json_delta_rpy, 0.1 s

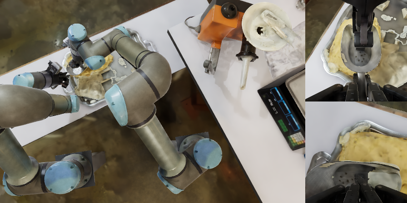R 522 215 93, -14 16 -98, 62 -76 -21, 1. L 465 288 129, 28 -35 -89, -78 -63 1, 14. Camera 100 6 1414, 13 -10 -99, -15 -99 8

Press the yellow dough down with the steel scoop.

{"right": {"position": {"x": 0.0, "y": 0.0, "z": -2.3}, "grip": 0.00}, "left": {"position": {"x": -0.3, "y": 0.0, "z": -2.6}, "grip": 0.00}}
